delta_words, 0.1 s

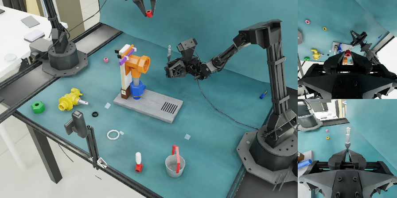R 91 726 1002, -57 30 77, 80 0 59, 6. L -2 497 1017, 22 96 -20, 97 -24 -9, 22. Camera 796, 0 69 73, 100 0 0

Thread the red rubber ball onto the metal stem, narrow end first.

R left 4 up 16 away 6 tipaway 2 tipleft 2 close 6 L right 17 down 18 away 1 tipnear 3 ccw 9 tipleft 6 close 22
